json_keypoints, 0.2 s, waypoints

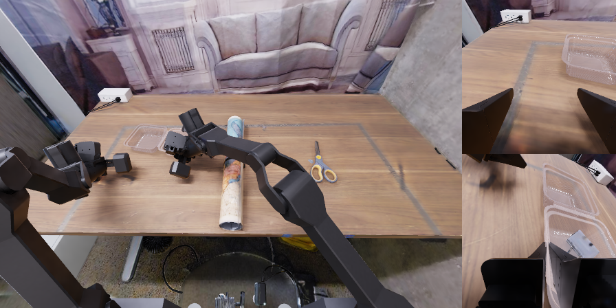R 487 225 35, 37 68 -63, 92 -17 35, 0. L 463 452 40, 87 10 -48, 11 -99 0, 86. Camera 6 22 541, 69 1 -73, 0 -100 -1
{"right": {"points": [443.1, 143.6, 110.5, 478.0, 227.2, 31.2, 496.8, 223.7, 38.4]}, "left": {"points": [358.1, 440.3, 96.7, 468.9, 399.4, 39.7, 457.2, 504.4, 39.7]}}

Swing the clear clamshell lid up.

{"right": {"points": [443.5, 143.1, 106.2, 478.2, 227.1, 27.2, 496.6, 223.8, 34.4]}, "left": {"points": [400.6, 430.1, 79.6, 511.3, 389.3, 22.2, 498.8, 494.5, 21.2]}}
